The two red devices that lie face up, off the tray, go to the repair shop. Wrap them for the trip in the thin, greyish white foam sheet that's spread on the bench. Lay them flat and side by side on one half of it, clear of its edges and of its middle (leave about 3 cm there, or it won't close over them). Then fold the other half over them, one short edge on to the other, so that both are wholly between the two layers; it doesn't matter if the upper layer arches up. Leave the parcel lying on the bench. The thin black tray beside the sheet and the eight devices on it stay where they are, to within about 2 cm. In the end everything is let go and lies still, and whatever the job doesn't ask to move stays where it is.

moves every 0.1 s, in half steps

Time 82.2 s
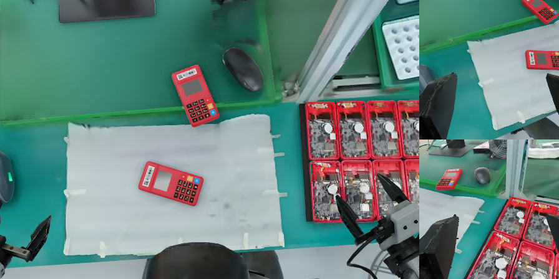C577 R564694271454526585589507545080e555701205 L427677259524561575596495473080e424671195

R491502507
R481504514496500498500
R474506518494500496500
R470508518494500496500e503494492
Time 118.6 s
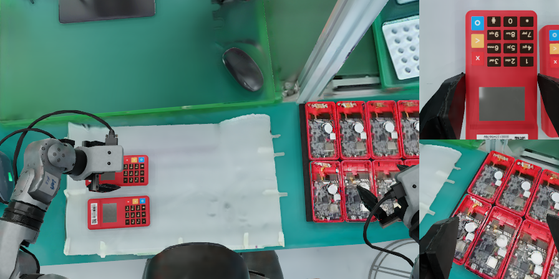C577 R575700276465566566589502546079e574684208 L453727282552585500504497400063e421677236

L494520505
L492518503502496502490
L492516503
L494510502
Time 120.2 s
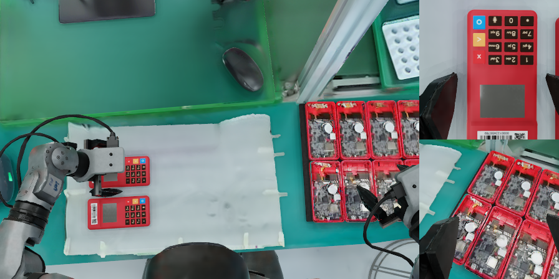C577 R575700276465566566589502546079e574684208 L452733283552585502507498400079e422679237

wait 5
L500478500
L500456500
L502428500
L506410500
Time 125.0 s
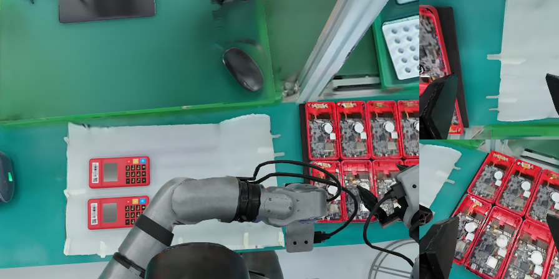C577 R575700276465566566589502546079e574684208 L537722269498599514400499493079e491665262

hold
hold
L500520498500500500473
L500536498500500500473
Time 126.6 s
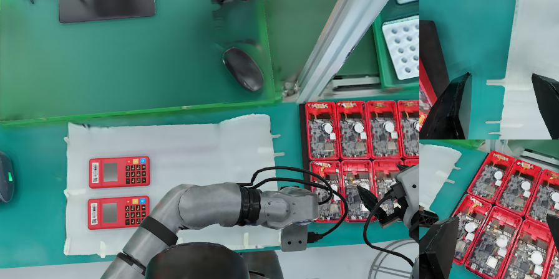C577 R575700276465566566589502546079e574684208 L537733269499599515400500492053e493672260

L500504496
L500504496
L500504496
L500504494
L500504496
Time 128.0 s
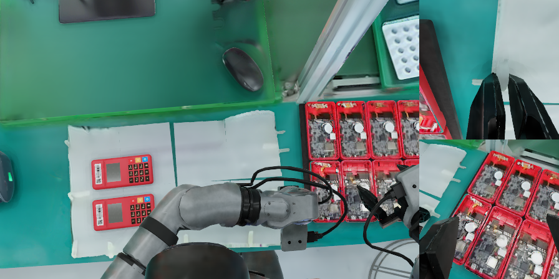C577 R575700276465566566589502546079e574684208 L537734269498599515400500492008e493672260

L500500498500500500493
hold
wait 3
L490452499500500498493
L482406499500500494493
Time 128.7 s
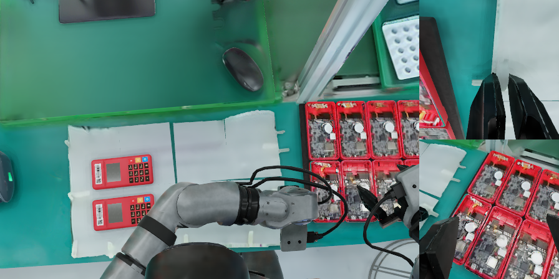C577 R575700276465566566589502546079e574684208 L537732269499599515400501493008e492671261

L468376495499500488493
L459376489497500484493
L443382485498502478493
L433388482500504474493
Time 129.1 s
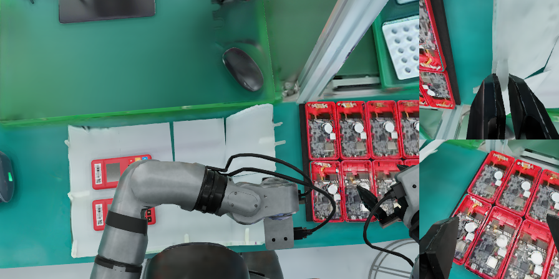C577 R575700276465566566589502546079e574684208 L526709271510598515401511491008e475657268

L417400485502504470493e367440503
L407410484503506468493e353450484
L411438483502506472493
L426460478502508476493
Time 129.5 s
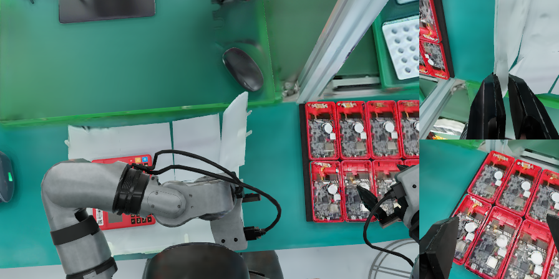C577 R575700276465566566589502546079e574684208 L509695270526595517405528490008e450650266

L433470482502508478493
L453476490503506484493
L451482490503506486493
L441486491503506484493
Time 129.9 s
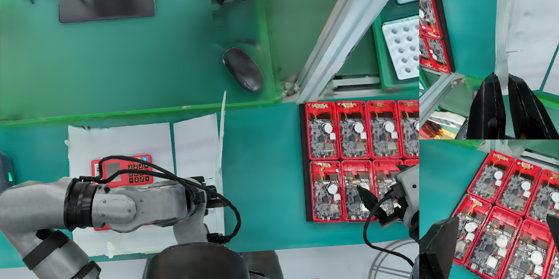C577 R575700276465566566589502546079e574684208 L498692268536591517408538491008e435652257

L424486496501502484493
L451490490503506488493
L451494490503508490493
L440498493501504488493
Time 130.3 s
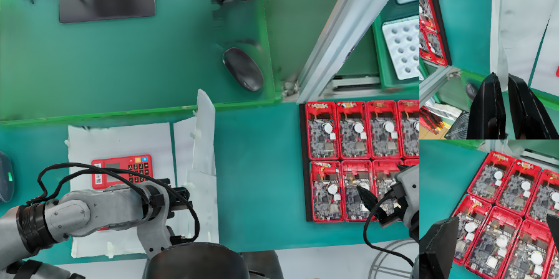C577 R575700276465566566589502546079e574684208 L487691267543588518411545492008e423653242

L422500496501502488493
L446498496503504490493
L444506493502506494493
L438516493500504494493
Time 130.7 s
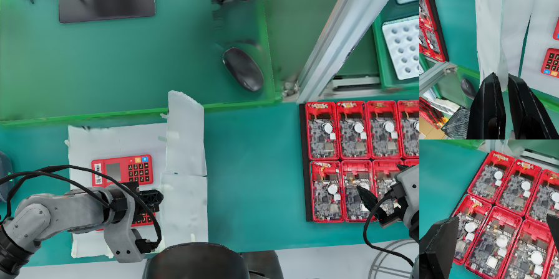C577 R575700276465566566589502546079e574684208 L476692266549585518414550494008e420653228

L420524493
L440518493
L441526491
L437534491
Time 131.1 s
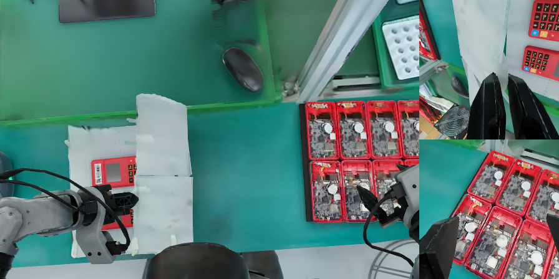C577 R575700276465566566589502546079e574684208 L465696265550585519415552495008e420651221

L423542490
L441532491
L441538491
L441546491
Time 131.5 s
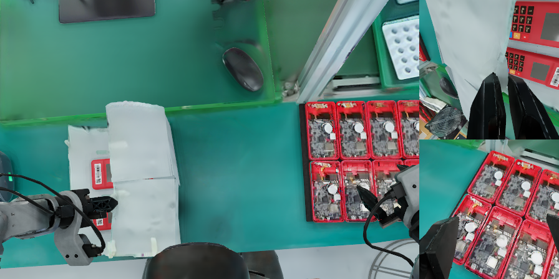C577 R575700276465566566589502546079e574684208 L455702264551584518415552495008e420651218

L429556490
L445542491
L447546492
L446554494
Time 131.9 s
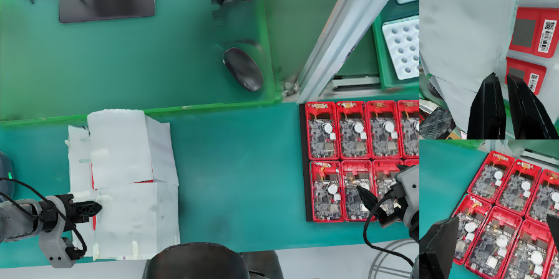C577 R575700276465566566589502546079e574684208 L446710263551584517415552495008e420651218

L442566493
L454552494
L462546495
L470542498
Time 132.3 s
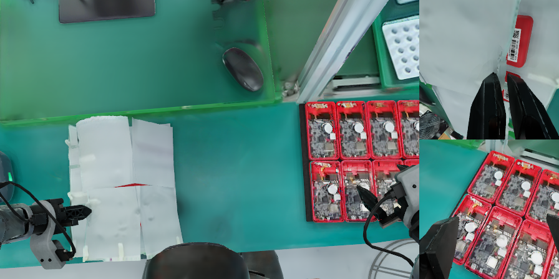C577 R575700276465566566589502546079e574684208 L440719262551584517415552495008e420653220

L474540498
L476534498
L478526496
L482522499
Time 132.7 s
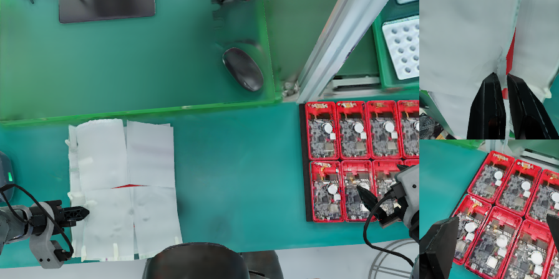C577 R575700276465566566589502546079e574684208 L437724262551584517415552495008e419654223

L484518497
L484516497
L484516497
L486516497
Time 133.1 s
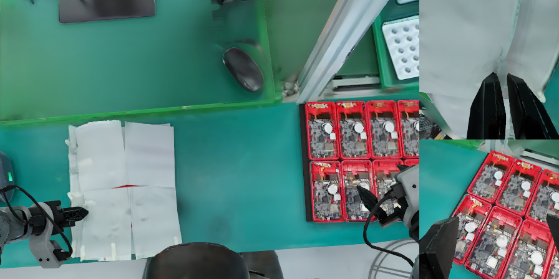C577 R575700276465566566589502546079e574684208 L436727262551584517415552495008e419655224

L486516495
L486510495
L488506497
L490504497
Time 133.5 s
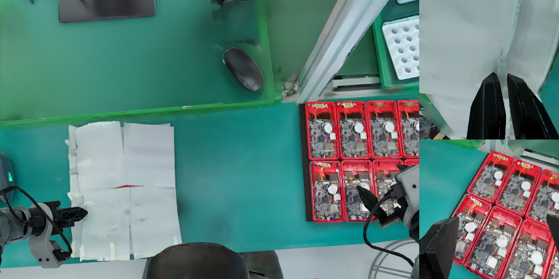C577 R575700276465566566589502546079e574684208 L435728262551584518415552495008e419656225

L492504495
L492502495
L492502495
L492502495
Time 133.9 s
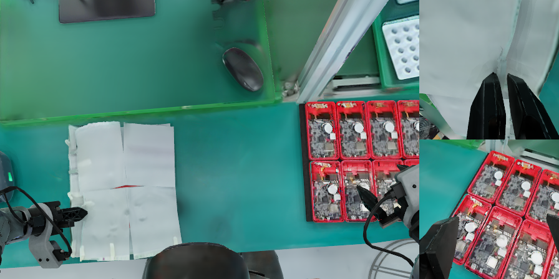C577 R575700276465566566589502546079e574684208 L435729262551584517415552495008e419656225

L492502497
L496500498
hold
hold
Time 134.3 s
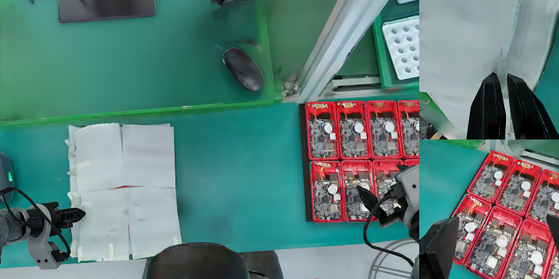C577 R575700276465566566589502546079e574684208 L434729261550585518414551494008e419656224

hold
hold
L500500500500500498517
L500500500500500498517
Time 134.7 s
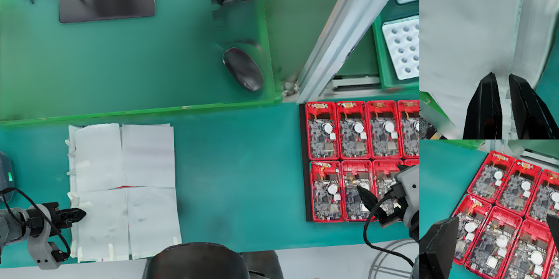C577 R575700276465566566589502546079e574684208 L434729261550585518415552494017e419656224

L500500500500500498512
hold
hold
hold
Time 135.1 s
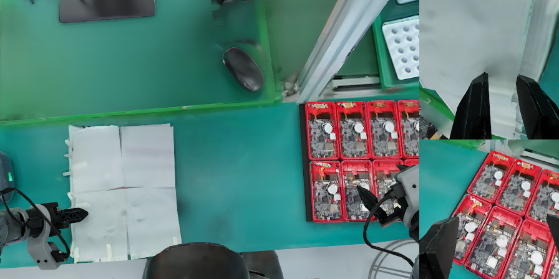C577 R575700276465566566589502546079e574684208 L434729261550585518415552494023e419656224

hold
L496480500500500504513
L490460499500500506513
L484432499499500516527
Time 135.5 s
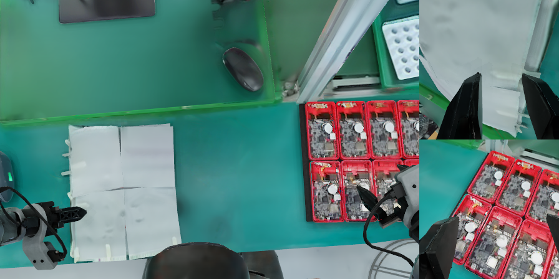C577 R575700276465566566589502546079e574684208 L433726261549585519414551493035e419654223

L484416497498502524521
L488406495496502530535
L492404495496502530526
L500436496497502518513
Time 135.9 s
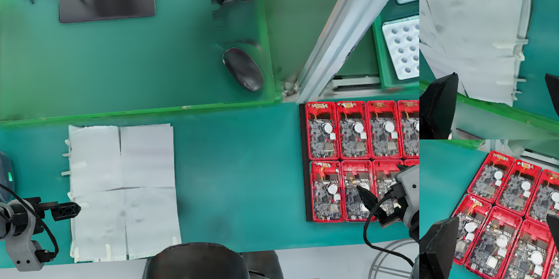C577 R575700276465566566589502546079e574684208 L429710262533593518406535493078e420651217

L504468496498502506500
L502490498
L504494502
L504494502
